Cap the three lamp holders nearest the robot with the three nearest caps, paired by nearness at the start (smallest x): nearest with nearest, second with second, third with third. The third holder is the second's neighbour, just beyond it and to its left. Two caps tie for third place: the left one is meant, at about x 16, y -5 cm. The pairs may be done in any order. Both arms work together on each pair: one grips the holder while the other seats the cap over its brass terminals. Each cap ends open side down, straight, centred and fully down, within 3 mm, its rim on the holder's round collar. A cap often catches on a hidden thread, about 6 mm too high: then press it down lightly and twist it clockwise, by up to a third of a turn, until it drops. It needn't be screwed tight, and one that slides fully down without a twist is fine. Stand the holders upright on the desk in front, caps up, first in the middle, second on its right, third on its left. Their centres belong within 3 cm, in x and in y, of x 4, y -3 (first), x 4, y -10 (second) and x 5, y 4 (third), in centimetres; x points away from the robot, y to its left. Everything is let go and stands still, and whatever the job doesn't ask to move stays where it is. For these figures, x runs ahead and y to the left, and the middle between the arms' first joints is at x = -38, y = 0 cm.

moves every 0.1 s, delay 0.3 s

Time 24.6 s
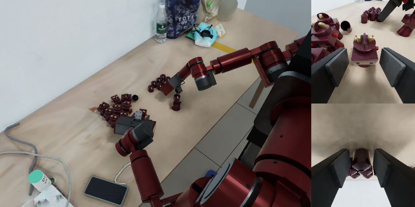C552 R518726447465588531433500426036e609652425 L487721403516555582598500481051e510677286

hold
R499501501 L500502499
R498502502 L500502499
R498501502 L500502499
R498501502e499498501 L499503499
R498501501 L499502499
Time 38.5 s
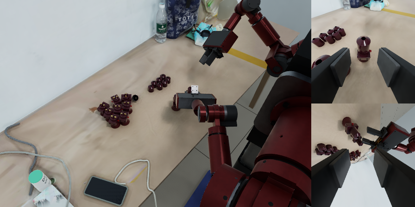C552 R558686449443554438532445423037e640676450 L541704423504562578600504492043e549679304

L446500501493520527500
L447501501494520526500
L447501500493520526500
L446501500493520526500
L447502500493520526500e467479505
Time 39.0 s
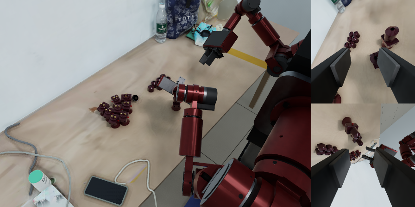C552 R558686449443554438532445423037e640676450 L518698423501573569579541455043e524672312

L447501500493519526500e474480505
L458510503495515520500
L463517505496512515500
L474523505497507509500
L481525506499503505500e506498507
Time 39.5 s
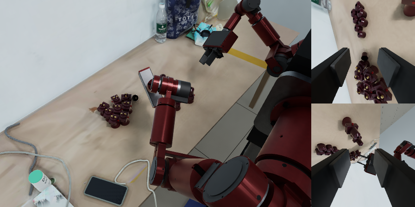C552 R558686449443554438532445423037e640676450 L491702424489578561532561428043e507662315

L489523506499502503500e510500508
L493520505499501501500
L496510503
L499501501
hold
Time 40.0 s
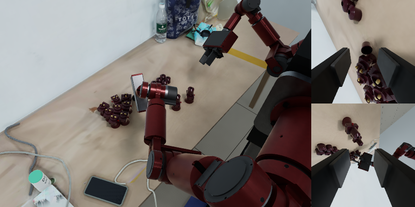C552 R558686449443554438532445423037e640676450 L482714427486579560519562423043e505658318

hold
L499504503500499499494
L499509506499498499494
L499510507498498498500
L499510508499498498500
L498509508499498499500
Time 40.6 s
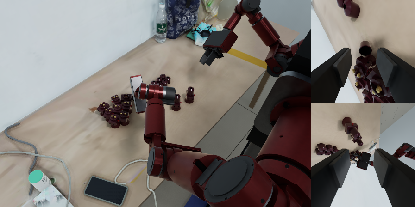C552 R558686449443554438532445423037e640676450 L481717428486580559521561423038e506656321

L499509507498498498500
L500504505
L501499502
hold
hold
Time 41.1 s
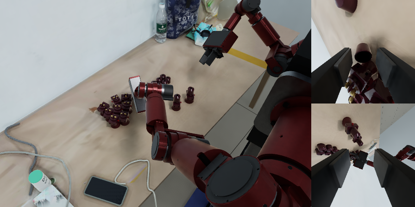C552 R558686449443554438532445423037e640676450 L480722432486582556525558422038e508650327

hold
L500501501
L499503503
L499504503
L500503503
L500504503
L500503504
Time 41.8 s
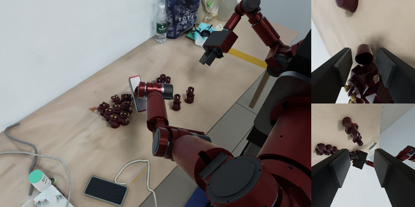C552 R558686449443554438532445423037e640676450 L480723433486582556525558422038e509648330

L500501502
hold
hold
hold
R500500500500500500510 L500501500500500500482
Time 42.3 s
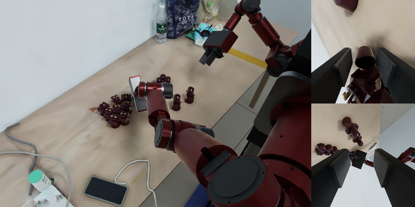C552 R558686449443554438532445423037e640676450 L480724434486582556525558422038e511644333

R500500500500500500510 L500500500500500500482
L500500500500500500492
L500501500501500500492
L500500500500500500492
hold
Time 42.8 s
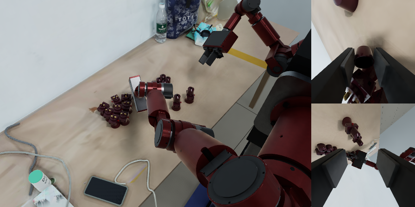C552 R558686449443554438532445423047e640676450 L480724434486581556525558422029e511644333

hold
hold
hold
hold
L501497498
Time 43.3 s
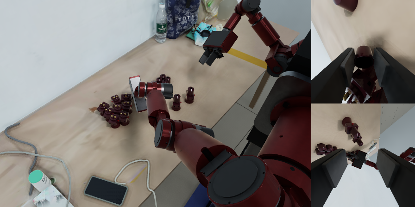C552 R558686449443554438532445423047e640676450 L480724434486581556525558422029e510646332

L503493497
L505486494
L508479493
L511476491502500498490
L513472490503500496490
L519468489508498487490
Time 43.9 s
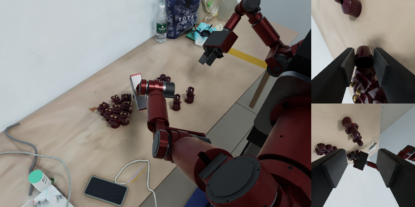C552 R558686449443554438532445423047e640676450 L483718432486582556525558422029e508652325

L525464488513497479490
R495500495495502500500 L525465487515497475490
R490499490491503500500 L526467486516496473490
R483498482485505500500 L528470487516496473490
R477497477480508501500 L531476489515497473490
